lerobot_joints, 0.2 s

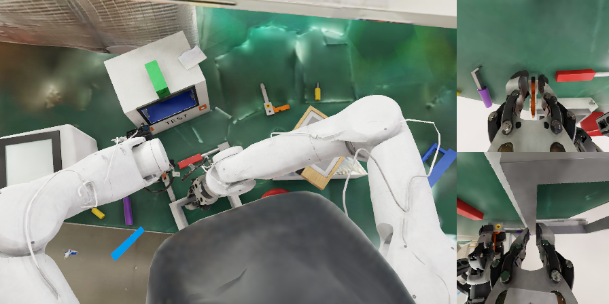R joints -12 -67 -25 -98 151 6 -31, 280 68 44, -2 52 -85, -100 -4 0, 13. L joints -11 -77 51 -85 -71 34 -14, 395 124 27, 8 0 -100, 2 -100 1, 19. Camera 179 -8 1038, 19 -7 -98, -34 -94 0
{"right_j1.pos": -11.7, "right_j2.pos": -66.6, "right_j3.pos": -24.7, "right_j4.pos": -98.0, "right_j5.pos": 151.1, "right_j6.pos": 5.5, "right_j7.pos": -31.4, "right_grip.pos": 11, "left_j1.pos": -10.7, "left_j2.pos": -77.1, "left_j3.pos": 51.0, "left_j4.pos": -84.8, "left_j5.pos": -71.3, "left_j6.pos": 33.8, "left_j7.pos": -13.7, "left_grip.pos": 16}

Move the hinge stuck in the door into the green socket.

{"right_j1.pos": -11.5, "right_j2.pos": -66.2, "right_j3.pos": -24.6, "right_j4.pos": -97.9, "right_j5.pos": 150.7, "right_j6.pos": 4.7, "right_j7.pos": -31.4, "right_grip.pos": 0, "left_j1.pos": -10.4, "left_j2.pos": -78.0, "left_j3.pos": 51.1, "left_j4.pos": -82.8, "left_j5.pos": -71.0, "left_j6.pos": 33.3, "left_j7.pos": -16.0, "left_grip.pos": 0}
